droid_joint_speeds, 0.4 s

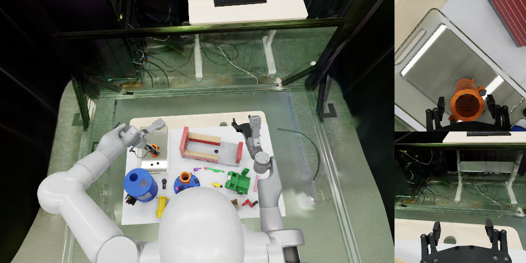R joints -1 10 0 -103 9 27 6, 565 -222 224, 95 13 -27, 14 -99 1, 70. L joints -83 42 114 -73 -72 43 -19, 501 235 87, 18 -18 -97, -72 -69 0, 69. Camera 30 4 1229, 43 -1 -90, -6 -100 -2

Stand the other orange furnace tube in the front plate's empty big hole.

[0.00, 0.00, 0.00, 0.00, 0.00, 0.00, 0.00, 0.00, 0.00, 0.00, 0.00, 0.00, 0.00, 0.00, 0.00, 0.08]
